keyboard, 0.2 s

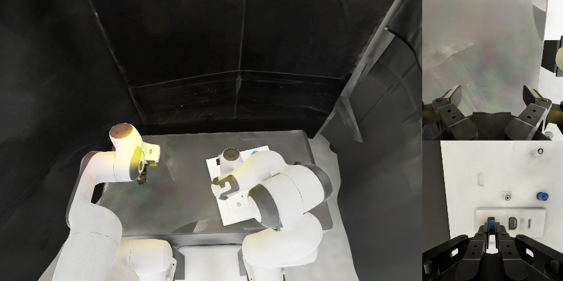R 65 1169 449, 0 100 1, 97 0 25, 9. L -297 911 400, -2 100 1, 3 1 -100, 85. Camera 1222, -2 85 52, 100 2 0

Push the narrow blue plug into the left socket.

R> r1 x9
